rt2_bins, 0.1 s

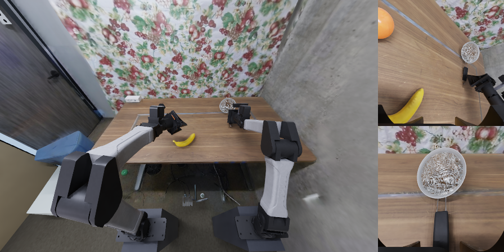R 619 -305 50, 89 -6 -45, -5 -100 2, 62. L 435 78 172, 70 -50 -51, 5 -67 74, 50. Camera 5 41 634, 69 0 -73, -2 -100 -2

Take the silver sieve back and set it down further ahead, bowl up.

0 115 129 129 128 128 128 42 128 128 128 128 128 128 85
